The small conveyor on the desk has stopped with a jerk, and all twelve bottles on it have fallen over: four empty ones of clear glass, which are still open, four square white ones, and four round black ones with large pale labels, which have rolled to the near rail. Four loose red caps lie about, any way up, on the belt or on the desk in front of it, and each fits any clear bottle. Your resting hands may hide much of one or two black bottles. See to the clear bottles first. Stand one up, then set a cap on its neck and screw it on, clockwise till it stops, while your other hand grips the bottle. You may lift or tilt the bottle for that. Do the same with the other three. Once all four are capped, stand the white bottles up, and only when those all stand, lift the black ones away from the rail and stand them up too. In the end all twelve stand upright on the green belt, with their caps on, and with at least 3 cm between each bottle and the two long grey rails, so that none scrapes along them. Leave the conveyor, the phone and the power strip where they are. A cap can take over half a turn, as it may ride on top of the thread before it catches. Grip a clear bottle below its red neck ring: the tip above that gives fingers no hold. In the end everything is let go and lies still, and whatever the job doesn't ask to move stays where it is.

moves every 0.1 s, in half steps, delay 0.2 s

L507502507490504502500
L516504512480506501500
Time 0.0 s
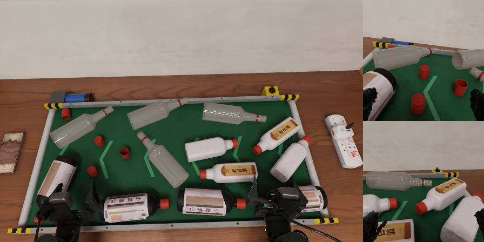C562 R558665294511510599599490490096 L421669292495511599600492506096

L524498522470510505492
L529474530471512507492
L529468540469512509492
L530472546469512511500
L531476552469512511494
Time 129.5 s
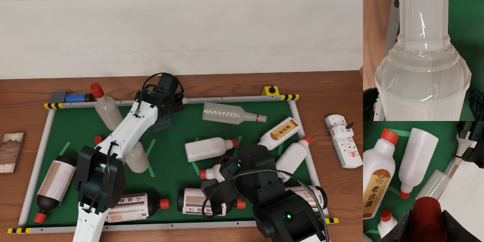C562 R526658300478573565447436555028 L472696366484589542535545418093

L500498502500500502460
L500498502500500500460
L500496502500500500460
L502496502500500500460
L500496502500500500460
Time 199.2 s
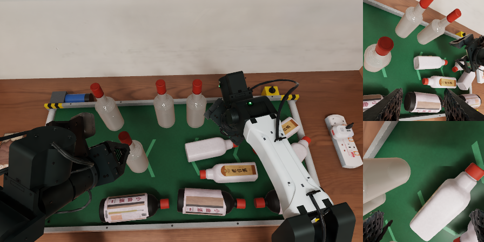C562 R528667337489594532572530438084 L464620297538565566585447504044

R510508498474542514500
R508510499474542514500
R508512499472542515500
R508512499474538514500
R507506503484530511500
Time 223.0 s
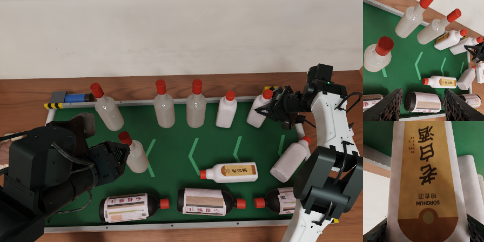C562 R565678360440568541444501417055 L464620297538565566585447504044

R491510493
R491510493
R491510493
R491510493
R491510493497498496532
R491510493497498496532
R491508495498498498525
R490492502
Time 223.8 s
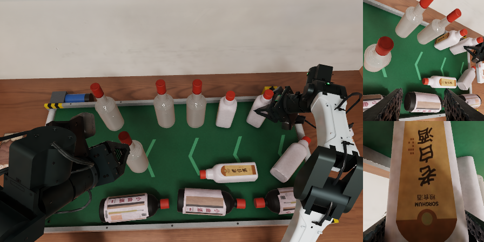C562 R565680359440569541444500417073 L464620297538565566585447504044

R490488504
R494490503
R512470496
R529450491
R550420482506498499500
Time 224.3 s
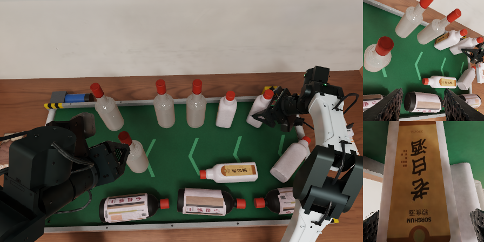C562 R564681358441571539444499417085 L464620297538565566585447504044

R567404479510500498500
R581414460513492492500
R580426446516482485500
R566456444518470477500
R557478450519462468500
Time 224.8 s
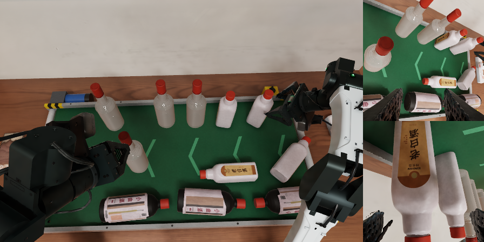C562 R572666351441572536446498416085 L464620297538565566585447504044

R547496452516458465500
R547498452516456463500
R547502452516456463500
R547498452516458463500
R544496450514456463500
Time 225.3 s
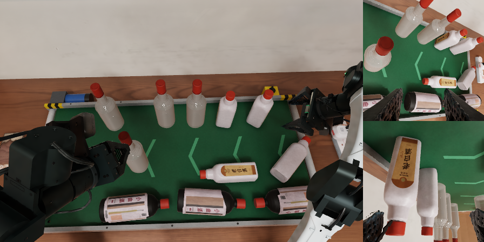C562 R579664341445579527467509406085 L464620297538565566585447504044

R539492445512456463500
R540490447512456463500
R540490449510456464500
R543490452508456464500
R543494452507456466500
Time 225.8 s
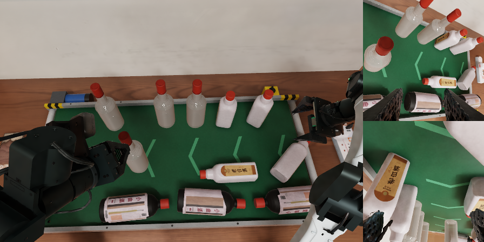C562 R585667333454587517497518402085 L464620297538565566585447504044

R539494455505454467505
R536494460505452467505
R536494463503452469500
R535496468501452469500
R532500474499452472500
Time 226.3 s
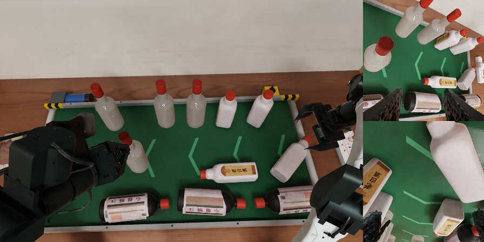C562 R589669328466594508528518406090 L464620297538565566585447504044

R531506479497452472500
R522502484499464480500
R516506489497468482500
R513508494498470486500
R512512498498472486500
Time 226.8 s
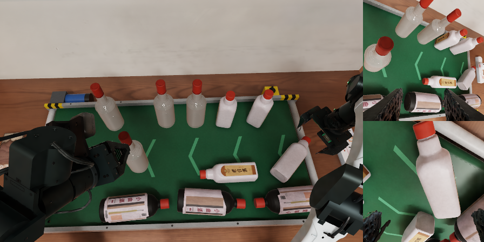C562 R593671325478598500553512416090 L464620297538565566585447504044

R510512498496476488500
R510516498494478489500
R510520500494478489500
R512524502494478491500
R510522498493484493500
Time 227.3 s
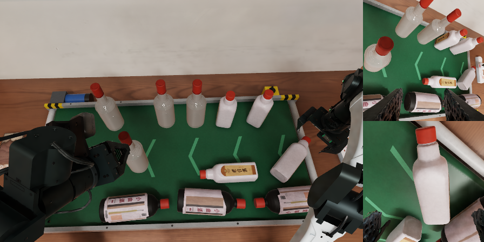C562 R594672325485599497566508425090 L464620297538565566585447504044

R508520497493490497500
R506516497494494499500
R506516497494496499500
R506514497
R506512497
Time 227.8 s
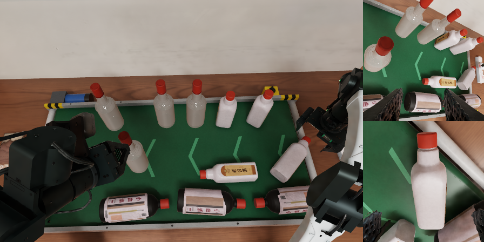C562 R595673326488599496571505430090 L464620297538565566585447504044

R504508499
hold
hold
hold
hold
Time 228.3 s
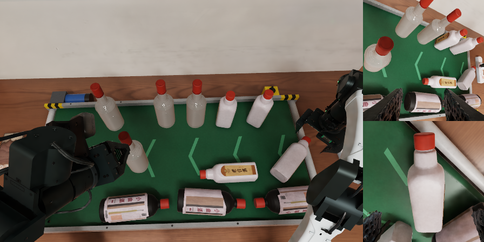C562 R595675325489599493572503431090 L464620297538565566585447504044

hold
R493520495492500503500
R486544490485500507500
R481566485481500509500
R480576479481502509500
R487558482487502506500
R488548486490504504500
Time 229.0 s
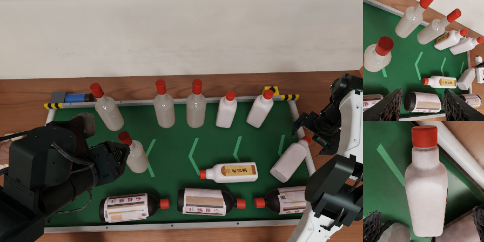C562 R594682324486598487573501432090 L464620297538565566585447504044

R490542488
R490542488
R489534486
R492522489
R492516489
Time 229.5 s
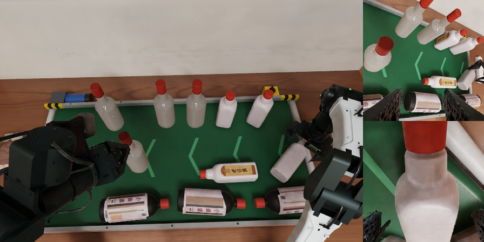C562 R592692323485597483574499432090 L464620297538565566585447504044

R492514491
R492514491
R492512491
R492512491
R492508491500504502500
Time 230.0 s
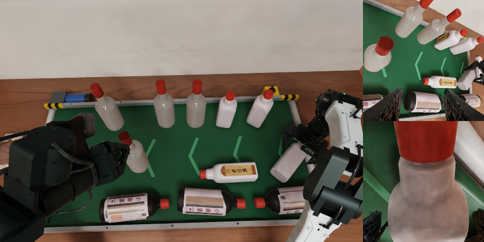C562 R591697322484597482574499432090 L464620297538565566585447504044

R495502493
R495496495
R495496495
R495496495
R495496495
R497492496
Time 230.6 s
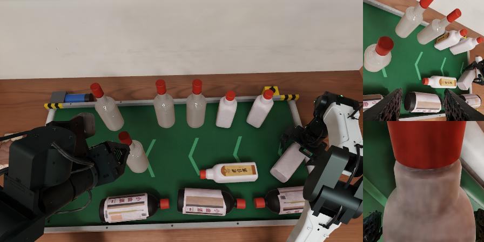C562 R591699322484597481574499432090 L464620297538565566585447504044

R498490500
R500488502
R500488502
R500488502
R500490502
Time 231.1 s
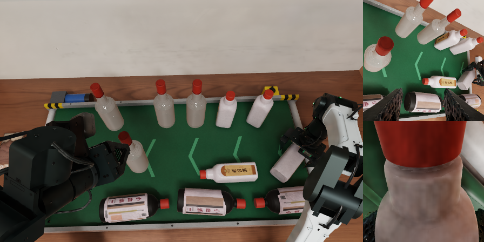C562 R591700321484597480573498432090 L464620297538565566585447504044

R500496500
hold
hold
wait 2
R502500500500500500460
R500500500500500500460
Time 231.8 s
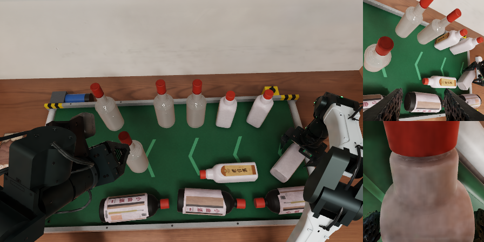C562 R590698321484597482573499431090 L464620297538565566585447504044

R500500500500500500460
R500500500500500498460
R502500500500500498460
R502500500500500498460
R502468498
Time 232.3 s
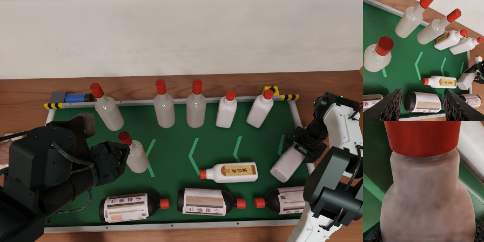C562 R590698321484597482573499431058 L464620297538565566585447504044

R502436498
R504406510511498494490
R509388529526496486490
R508394535537492480490
R502406536542488475490
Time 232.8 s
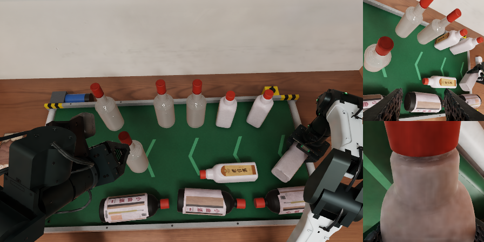C562 R590691320484597482573499431058 L464620297538565566585447504044

R498428535542484473490
R490446524535482476490
R491458520533482476490
R495462521532482474490
R493458521534482472490
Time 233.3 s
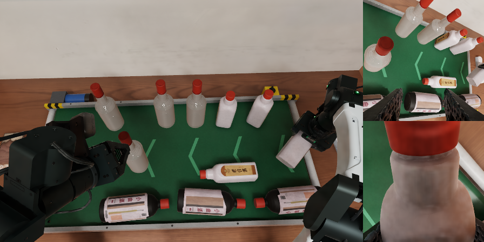C562 R590676328499599511576508436058 L464620297538565566585447504044

R493456521534482472490
R493458521534484472490
R493460521536484472490
R493462521536484472490
R493462519534484472490
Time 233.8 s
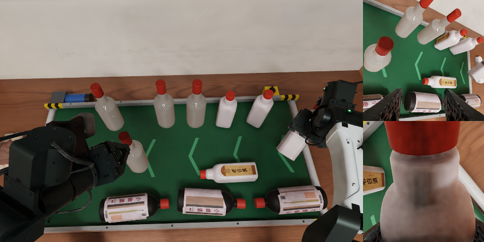C562 R589669333512591539583512445058 L464620297538565566585447504044

R493462521534484470490
R492462524534486470490
R491462522534486470490
R491464520535486470490
R491464520535486470490
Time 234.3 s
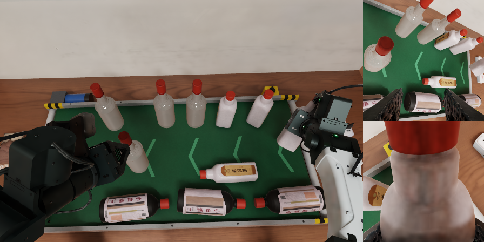C562 R587663338521574563589512456058 L464620297538565566585447504044

R489466518535488470490
R487470520535488470490
R485474519535488470490
R487482516534488470490
R486490514534488470490
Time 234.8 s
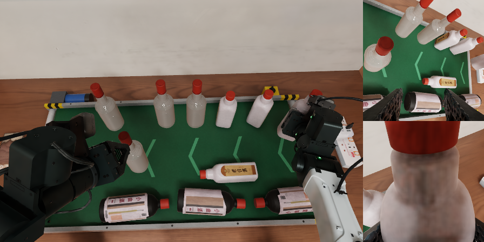C562 R585659342526549583594508466058 L464620297538565566585447504044

R486520514526490473490
R486558514517490479490
R488596514500492488490
R491606510491496493490
R491568510493496495490
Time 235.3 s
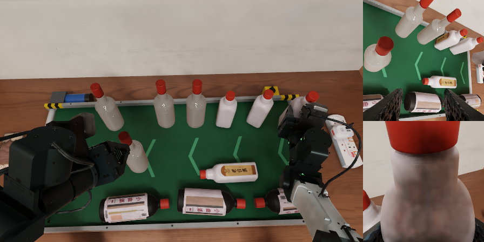C562 R584659343528521594596501471058 L464620297538565566585447504044

R492542512499496496490
R492532513501496496490
R492530513
R492536512495496497490
R492528512
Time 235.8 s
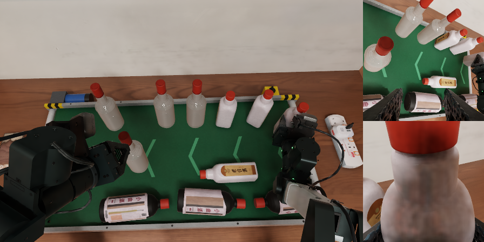C562 R584672343528523593596500472058 L464620297538565566585447504044

R492526512
R492524512
R492524512
R492522512
R492526512
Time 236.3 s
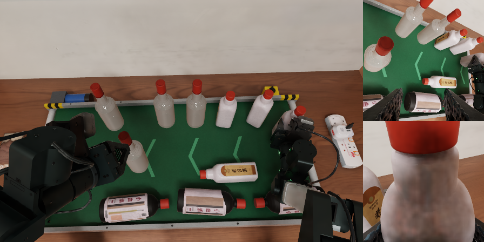C562 R584676343528524593596500472058 L464620297538565566585447504044

R491528510
R491524510
R491516510
R491512510
R491512510
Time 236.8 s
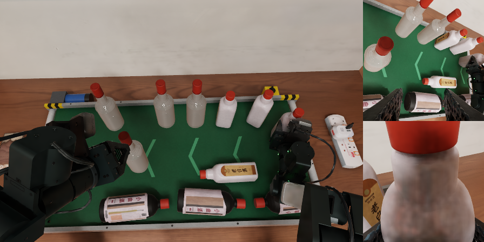C562 R584679343528524593596500472058 L464620297538565566585447504044

R491512510
R491510510
R493510507
R495510507
R497510505
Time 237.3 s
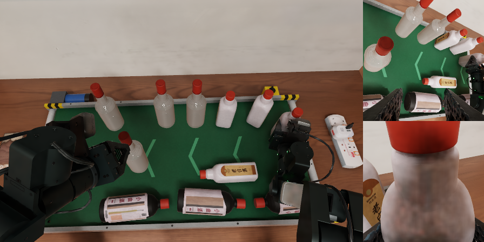C562 R584679343527523594596498472058 L464620297538565566585447504044

R498510502
R498510500
R498508500
R498508498
R498508498
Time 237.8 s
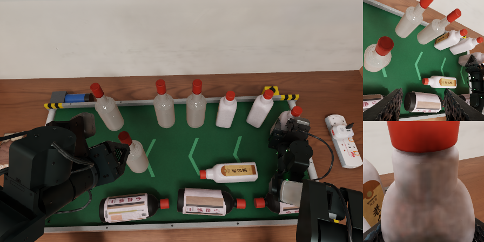C562 R583679344527522594596498473058 L464620297538565566585447504044

R498508498
R498508498
R498508498
R498508498
R498508498
R500508498
R498508498
R498508498498500500529
R500508498498500500529
R500504498498500500523
R508480497506504499500
R510476498508504499500
R510476498508504499500
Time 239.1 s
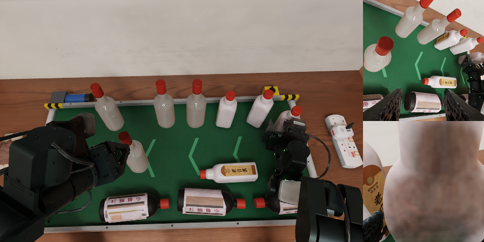C562 R582683344525527593597498475086 L464620297538565566585447504044

R506462477506504499500
R505452455504504499500
R494432430
R488424417
R470436428497494492500
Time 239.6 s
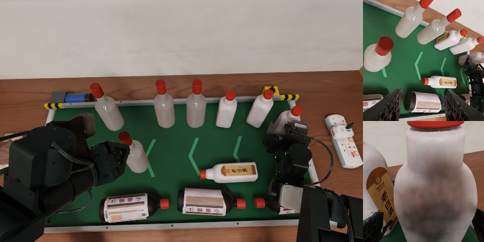C562 R581679340525526593597498475086 L464620297538565566585447504044

R454446445491486483500
R456462467491486483500
R447476485486478478500
R444490495480474475500
R442484508479470471500
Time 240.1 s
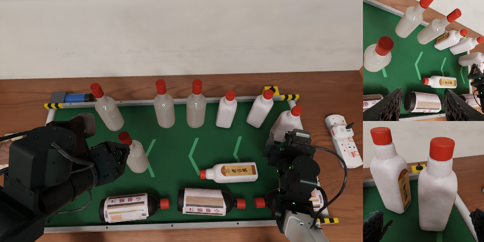C562 R574669327521531593598492480086 L464620297538565566585447504044

R445462521485468470500
R447458525487466470500
R451464524485464470500
R454468526485464470500
R456470528485464470500
